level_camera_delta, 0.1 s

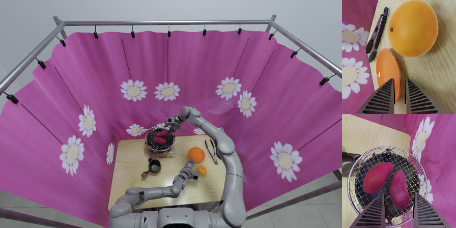R -18 1043 732, -44 88 16, -23 -28 93, 63. L 220 1284 573, 41 57 71, -28 82 -50, 23. Camera 1307, 1 75 66, 100 -2 0

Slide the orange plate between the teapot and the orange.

R478535509500504500514 L500500500500500500477
